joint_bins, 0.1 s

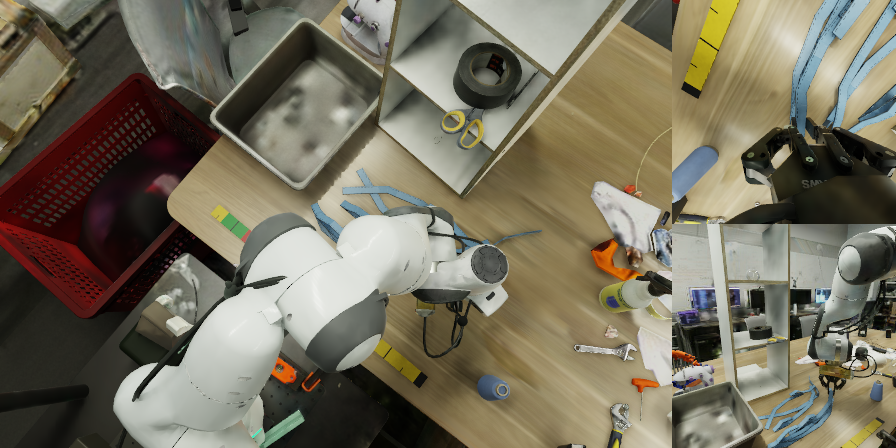R joints 2 42 -20 -118 35 156 8, 527 -207 64, 0 0 -100, 81 58 0, 19. Camera 224 -94 1320, 19 15 -97, 64 -77 1

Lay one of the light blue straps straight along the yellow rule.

128 128 128 128 128 128 128 0
